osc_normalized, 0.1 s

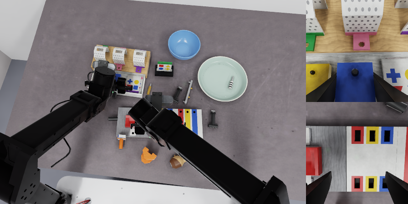R 286 0 71, 26 1 -97, 7 -100 0, 72. L 455 185 47, 69 -3 -73, -5 -100 0, 44. Camera 144 5 763, 31 3 -95, 9 -100 0

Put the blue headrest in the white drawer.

[0.000, 0.000, 0.000, 0.000, 0.000, 0.000, -0.55, 0.001, -0.003, -0.009, 0.000, 0.000, 0.000, 1.00]
